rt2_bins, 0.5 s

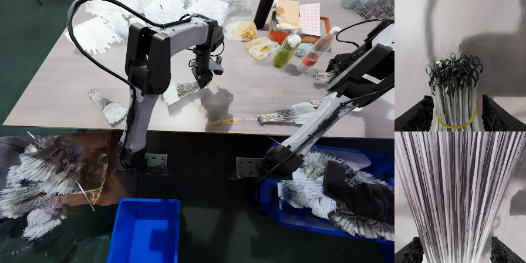R 444 -606 51, 26 -14 -96, -97 -7 -25, 57. L 387 17 47, 0 6 -100, -91 -41 -3, 43. Camera -73 -1 560, 37 4 -93, 5 -100 -2

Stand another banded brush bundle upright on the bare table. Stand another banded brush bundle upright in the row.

0 119 162 163 164 120 115 211 138 129 159 105 101 150 255
